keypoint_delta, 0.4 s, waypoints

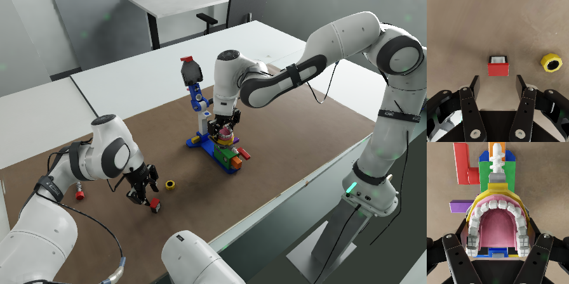R 42 720 766, -1 100 1, -81 0 -59, 72. L -217 790 521, 24 97 -9, 35 0 94, 58. Camera 868, 0 70 71, 100 0 0

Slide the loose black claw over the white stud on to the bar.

R495504506471500476534500523 L500501501502499502498499494
